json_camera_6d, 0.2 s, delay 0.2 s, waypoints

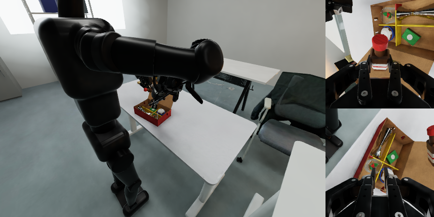R -53 -27 789, -25 39 89, 20 -88 44, 18. L -77 -133 910, 59 80 12, -52 27 81, 37. Camera 602, 1 -82 -58
{"right": {"position": [-0.053, -0.027, 0.789], "rotation": [-0.948, -0.286, -0.143, 0.198, -0.876, 0.440], "gripper": 0.018}, "left": {"position": [-0.077, -0.133, 0.910], "rotation": [-0.612, 0.542, -0.576, -0.522, 0.271, 0.809], "gripper": 0.037}}

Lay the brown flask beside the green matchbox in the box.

{"right": {"position": [-0.054, 0.004, 0.799], "rotation": [-0.839, -0.543, -0.040, 0.437, -0.716, 0.544], "gripper": 0.017}, "left": {"position": [-0.077, -0.122, 0.913], "rotation": [-0.763, 0.543, -0.352, -0.381, 0.062, 0.923], "gripper": 0.000}}
